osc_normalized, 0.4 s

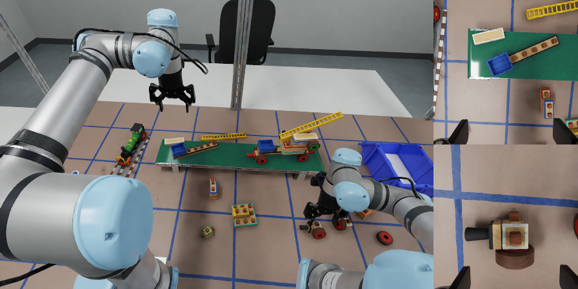R 260 -324 77, -27 -3 -96, 8 -100 0, 88. L 506 238 384, 2 2 -100, 4 -100 -2, 88. Camera -110 57 897, 67 3 -74, 6 -100 1

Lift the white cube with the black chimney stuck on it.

[0.004, -0.001, -0.004, 0.000, 0.000, 0.000, -0.95, 0.000, 0.000, 0.000, 0.000, 0.000, 0.000, -1.00]
